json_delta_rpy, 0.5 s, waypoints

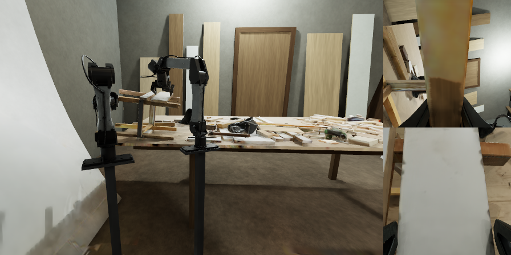R 368 -137 294, 66 -26 -71, -45 -89 -10, 98. L 387 155 265, 88 -46 9, -13 -6 99, 27. Camera -889 233 333, 89 -41 -20, -42 -91 1

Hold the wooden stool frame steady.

{"right": {"position": {"x": -26.4, "y": 13.2, "z": 32.7}, "rotation": {"roll": -3.1, "pitch": -6.5, "yaw": -0.5}}, "left": {"rotation": {"roll": -0.1, "pitch": 0.2, "yaw": -0.1}, "grip": 0.01}}
